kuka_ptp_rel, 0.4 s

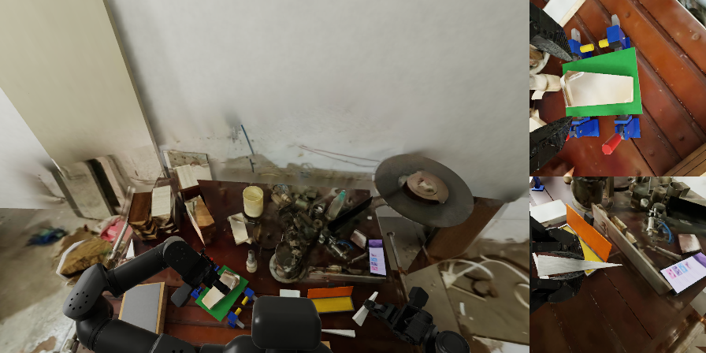R joints -102 -128 115 -137 -141 34 -38, 274 -349 115, 47 27 -84, -47 -74 -49, 20. L joints -97 77 -92 -128 -44 -69 -48, 319 237 136, 19 -15 -97, 59 81 -1, 84. Camera -92 34 1226, 68 4 -74, 7 -100 1

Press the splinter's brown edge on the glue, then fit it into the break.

R: PTP_REL {A1 2.57, A2 -6.61, A3 16.20, A4 -4.13, A5 4.98, A6 -14.75, A7 16.24}
R: GRIP(0.0)
L: GRIP(84.3)
